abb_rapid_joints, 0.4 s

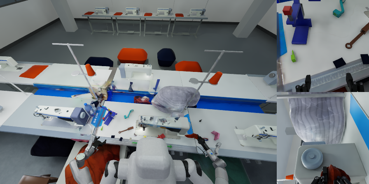R joints -48 42 31 -77 112 50 47, 278 -513 123, 93 35 -5, -5 -1 -100, 10. L joints 49 20 -59 -118 -18 26 -65, 255 437 121, 75 -32 -58, -38 -93 1, 70. Camera -42 72 1210, 64 0 -77, -1 -100 -1
T_ROB_R: MoveAbsJ [-48.0,41.6,31.5,-76.7,112.3,49.7,47.3], vmax, fine, tool0;
T_ROB_R: g_MoveTo 9.8;
T_ROB_L: MoveAbsJ [48.8,20.2,-59.0,-117.7,-18.4,26.1,-64.7], vmax, fine, tool0;
T_ROB_L: g_MoveTo 70.0;

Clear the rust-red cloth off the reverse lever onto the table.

T_ROB_R: MoveAbsJ [-49.0,44.4,31.5,-73.7,114.2,49.7,48.7], vmax, fine, tool0;
T_ROB_R: g_MoveTo 0.0;
